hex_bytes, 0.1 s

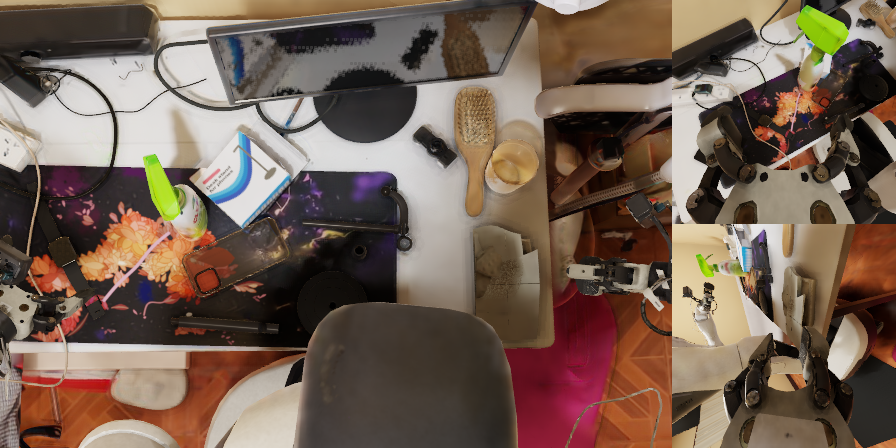R 369 1383 157, -86 49 16, 50 87 0, 37. L -390 1237 150, 40 58 71, 88 -1 -48, 120. Camera 1473, 0 99 17, 100 0 0

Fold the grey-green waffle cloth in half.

80D7E57D17E38017EEAFD800800800800800800000
